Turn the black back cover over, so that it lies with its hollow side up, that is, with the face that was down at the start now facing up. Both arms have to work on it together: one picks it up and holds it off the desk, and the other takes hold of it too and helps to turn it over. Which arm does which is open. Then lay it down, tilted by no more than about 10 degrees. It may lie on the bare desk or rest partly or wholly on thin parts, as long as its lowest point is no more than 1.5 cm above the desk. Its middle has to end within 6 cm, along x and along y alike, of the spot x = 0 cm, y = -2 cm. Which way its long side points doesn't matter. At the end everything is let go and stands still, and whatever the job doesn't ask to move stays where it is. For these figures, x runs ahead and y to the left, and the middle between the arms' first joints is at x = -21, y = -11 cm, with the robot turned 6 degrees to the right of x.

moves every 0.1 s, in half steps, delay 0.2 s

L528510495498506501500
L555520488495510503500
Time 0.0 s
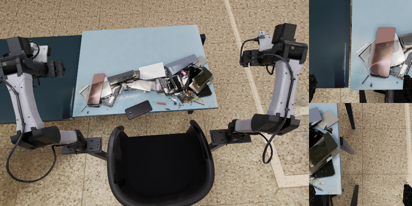C568 R609683375497588548600501505094 L388683363499587548600498505094

L575526485495514505500
L574520480500510506500
L567512481504506507500
L565512482506504508500
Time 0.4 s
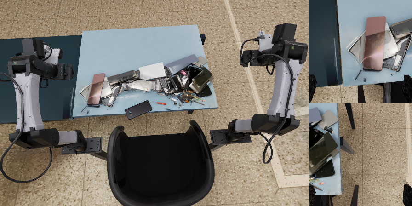C568 R609683375497588548600501505094 L401689361505591542600498492094

L564514486504504507500
L563518488504504507500
L561516489504504507500
L561518489504504507500
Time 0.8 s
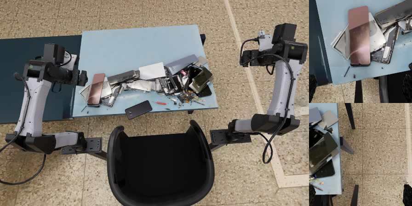C568 R609683375497588548600501505094 L414694357507592538598500482094

L562518492505504505500
L562520492503504505500
L564524494502506507500
L565532497500508508500
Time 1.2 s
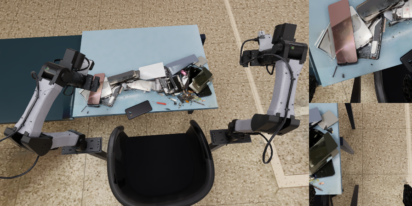C568 R609683375497588548600501505094 L427698354508593536596502472094

L565538499498508508500
L566540499498510508500
L566538499498510508500
L568538500498512508500
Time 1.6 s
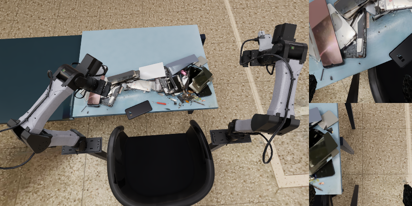C568 R609683375497588548600501505094 L439704351509595531593504462094

L569542498497514510500
L569544498497516510500
L567544497497516510500
L567546497496518507500
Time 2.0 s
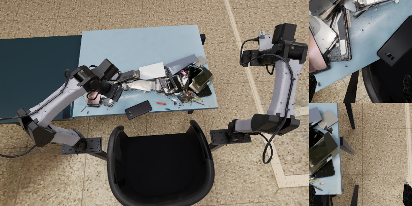C568 R609683375497588548600501505094 L451711349509596526587505451094

L569548498496522507500
L569544498494524507500
L572548495494528507500
L576546494492534506500
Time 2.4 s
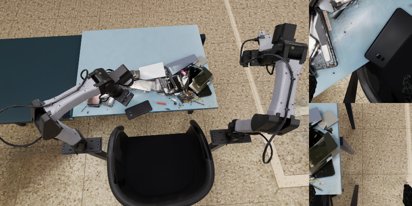C568 R609683375497588548600501505094 L461720347506598520581507442094

L569534496493532502500
L569536498491536502500
L564540494489538501500
L553532496489534501500
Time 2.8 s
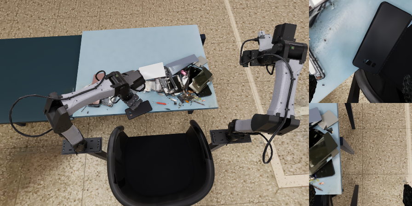C568 R609683375497588548600501505094 L470729346503599515571508430094

L545536494489534501500
L539530494489532501500
L536530495491532502500
L533522494492528500500
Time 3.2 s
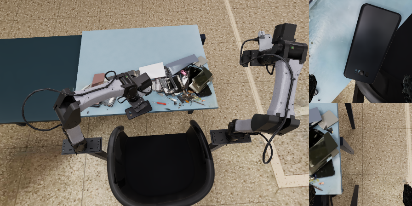C568 R609683375497588548600501505094 L475736345502600509560506420094

L526520495492524500500
L521516497492522500500
L519516497494520500500
L518516496493520502500
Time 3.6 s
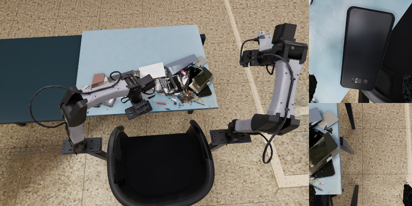C568 R609683375497588548600501505094 L478741344501600505551504414094

L515514498493518502500
L516514496493518502500
L514516495491518502500
L514510495494514500500
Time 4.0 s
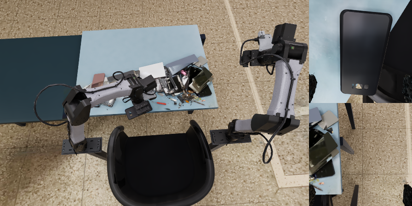C568 R609683375497588548600501505094 L479744344500600503545503411094

L513504497494510498500
L511498497496508499500
L511498497496506499500
L511498499
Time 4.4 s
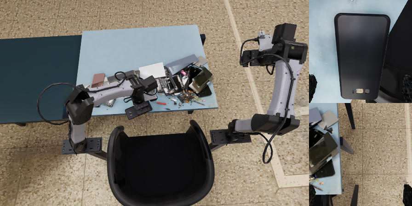C568 R609683375497588548600501505094 L479745344500600502541502409094

L511498499
L507498496
L500500494
L496500493
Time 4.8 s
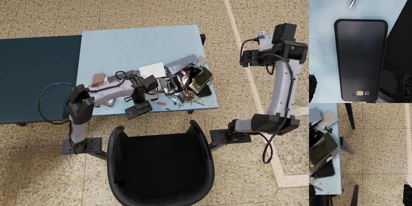C568 R609683375497588548600501505094 L481745345502600502540501408094

L493500494
L493500494
L493500494
L493500494
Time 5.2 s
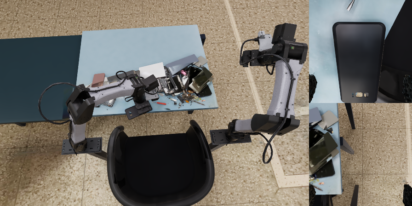C568 R609683375497588548600501505094 L482745345502600501539500408094

L495500497
L496500499
hold
hold
